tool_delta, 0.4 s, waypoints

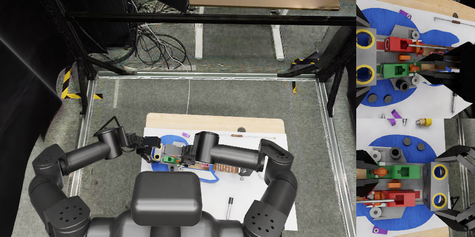R 41 1232 253, -26 96 4, 14 -1 99, 17. L -78 1241 293, 60 79 -8, -14 0 -99, 88. Camera 1364, 2 93 36, 100 -2 0

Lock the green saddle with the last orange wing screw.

R513496527501499500499 L500500500500500500459
